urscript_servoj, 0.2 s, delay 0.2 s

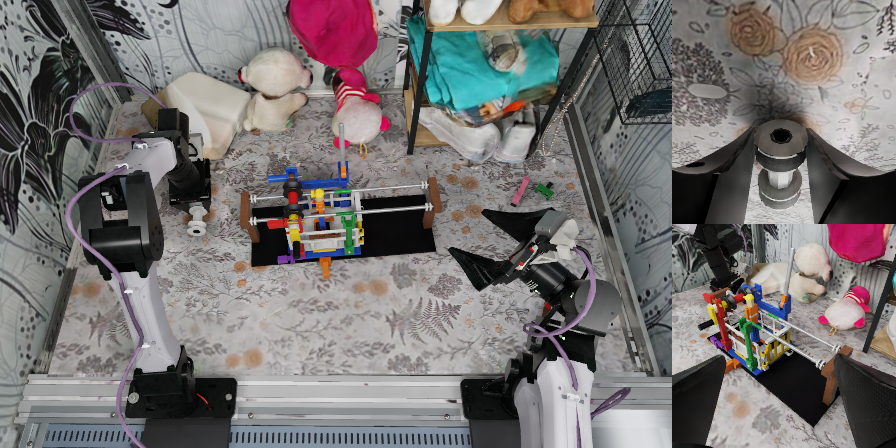R joints -17 27 11 39 -62 21, 216 -206 260, 66 73 18, 74 -67 0, 89. L joints 4 123 88 -42 1 -1, 418 338 20, 24 3 -97, 10 -99 0, 40. Camera -157 -10 963, 49 3 -87, 1 -100 -3
servoj([-0.2896, 0.4666, 0.1886, 0.6730, -1.0817, 0.3639]) # right
rq_move(3) # right
servoj([0.0663, 2.1427, 1.5328, -0.7338, 0.0175, -0.0260]) # left
rq_move(143) # left

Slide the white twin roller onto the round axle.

rq_move(1) # right
servoj([0.0504, 1.8905, 1.5422, -0.7723, 0.1700, 0.0034]) # left
rq_move(255) # left
